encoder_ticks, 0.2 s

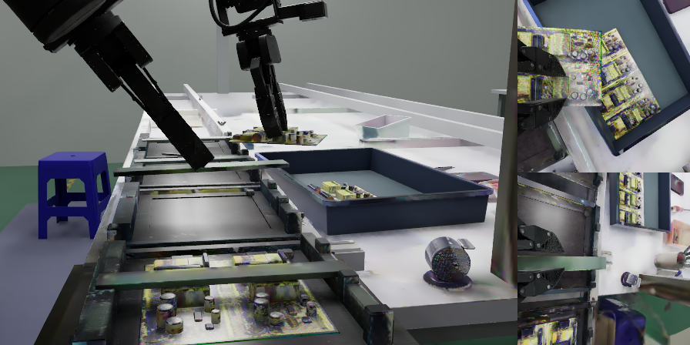R joints -12 -58 58 -153 -87 18 -88, 275 -128 148, 60 3 -80, 6 -100 1, 24. L joints -82 54 -91 -105 129 57 51, 430 187 132, 22 -10 -97, -43 -90 0, 35. Camera 237 -718 254, 17 96 -21, 98 -18 0
1916,1386,2711,310,1054,2255,1050,24,1112,2662,1007,857,3517,2692,2624,35

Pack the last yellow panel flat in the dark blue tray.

1966,1500,2657,341,1072,2334,1024,0,1111,2679,1010,897,3532,2672,2629,0
